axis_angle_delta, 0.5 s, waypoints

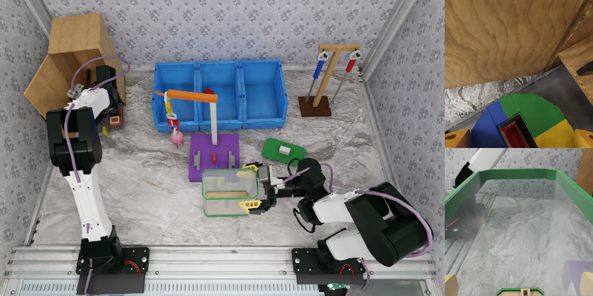R 162 -56 158, -2 100 -5, 100 3 7, 76. L 490 454 60, 26 63 -73, 94 -34 5, 60. Camera -153 -5 943, 49 0 -87, 0 -100 0

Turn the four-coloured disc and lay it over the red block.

right position: -0.1 -0.3 -1.2; rotation: -0.48 0.88 0.01 4.4; gripper: 3.5
left position: 0.0 -0.1 0.0; rotation: -0.45 -0.09 -0.89 0.7; gripper: 5.4
